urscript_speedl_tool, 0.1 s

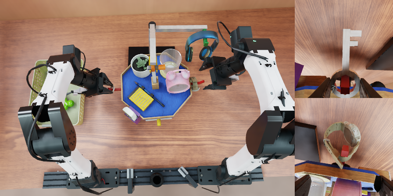R 204 730 318, -49 87 3, 15 11 -98, 73. L -159 783 301, 62 79 2, -4 1 100, 31. Camera 895, -1 95 32, 100 1 0

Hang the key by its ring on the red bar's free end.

speedl(in_tool([0.000, 0.000, 0.000, 0.00, 0.00, 0.00]), a=5) # right
rq_move(56) # right
speedl(in_tool([0.033, 0.010, -0.002, -0.04, 0.02, 0.01]), a=5) # left
rq_move(255) # left
